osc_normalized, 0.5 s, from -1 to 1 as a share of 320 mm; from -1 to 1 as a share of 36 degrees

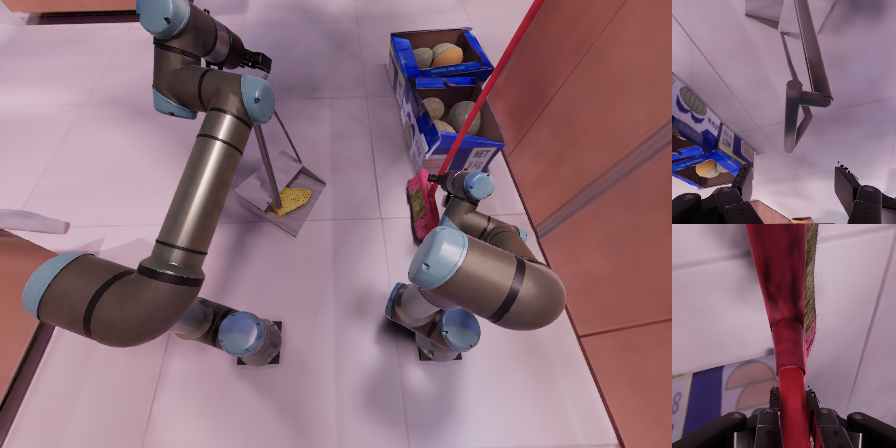R 538 -354 202, 66 2 -75, 13 98 15, 21. L 606 238 615, 67 -23 -71, 33 95 0, 68. Camera -123 37 1065, 48 0 -87, -2 -100 -1

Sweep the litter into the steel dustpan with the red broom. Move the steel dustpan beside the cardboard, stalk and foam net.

[-0.171, -0.345, 0.026, 0.066, -0.175, -0.159, 1.00, 0.000, 0.000, 0.000, 0.000, 0.000, 0.000, -0.54]
